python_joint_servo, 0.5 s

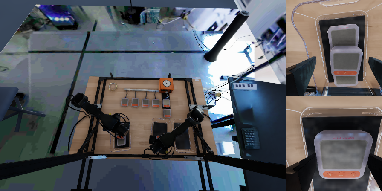R joints 37 127 103 -68 -1 -48, -248 -121 50, 1 -1 -100, 9 100 -1, 70. L joints -32 96 79 -74 0 -123, -163 213 131, 0 1 -100, 0 -100 -1, 79. Camera -275 24 1013, 41 0 -91, 1 -100 1
right.servo_j([0.642, 2.209, 1.804, -1.193, -0.009, -0.843])
right.gripper.move(0.070)
left.servo_j([-0.563, 1.673, 1.377, -1.294, 0.007, -2.141])
left.gripper.move(0.079)

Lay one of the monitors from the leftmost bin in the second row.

right.servo_j([0.641, 2.184, 1.945, -1.343, -0.010, -0.843])
right.gripper.move(0.056)
left.servo_j([-0.653, 1.795, 1.481, -1.277, 0.015, -2.236])
left.gripper.move(0.080)
